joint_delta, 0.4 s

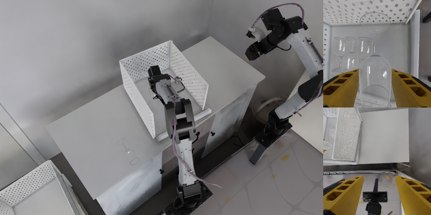R joints -13 77 97 -84 -5 -10, 271 -326 346, 44 -1 -90, -2 -100 0, 65. L joints -22 124 104 -53 23 73, 429 43 141, 12 -46 -88, -98 10 -18, 57. Camera -193 575 1169, 47 -37 -80, -61 -79 0

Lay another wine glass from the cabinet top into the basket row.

R500500500500500500499 L499523468539481548495
